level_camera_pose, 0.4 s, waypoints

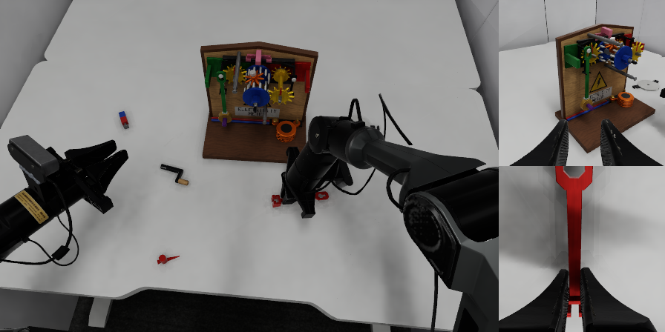R 81 670 313, -24 97 -4, 15 0 -99, 7. L -216 482 304, 62 17 77, 78 0 -63, 22. Camera 702, 0 87 50, 100 0 0
R520668328476597496515500401007 L446621326562517577578500437022

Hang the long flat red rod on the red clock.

R518662331472592528542538418000 L446621326562517576578500437023
